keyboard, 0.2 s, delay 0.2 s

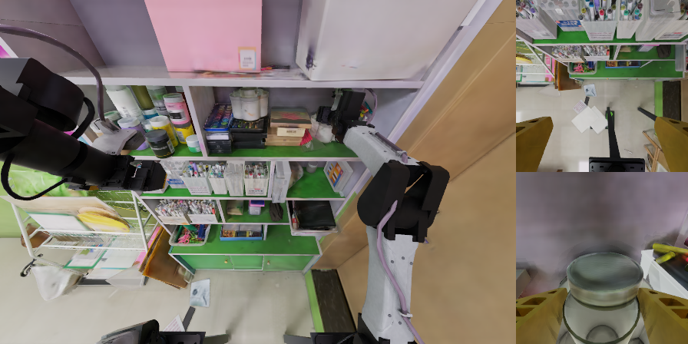R 320 228 638, 20 13 97, 98 -1 -20, 66. L -279 246 231, -1 89 46, 100 0 1, 94. Camera 610, 1 67 74, 100 -1 0

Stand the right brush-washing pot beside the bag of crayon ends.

R> a1 r3 s24 i1 x13
